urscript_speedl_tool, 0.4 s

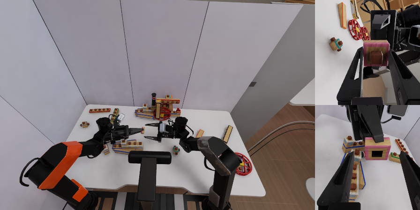R -38 598 384, -100 3 8, 6 -34 94, 59. L -66 594 386, 96 11 26, 20 -92 -35, 31. Camera 808, 3 72 70, 100 -4 0

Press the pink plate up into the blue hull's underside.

speedl(in_tool([0.001, 0.000, 0.024, 0.00, 0.00, 0.00]), a=5) # right
rq_move(98) # right
speedl(in_tool([0.000, 0.000, 0.000, 0.00, 0.00, 0.00]), a=5) # left
rq_move(255) # left
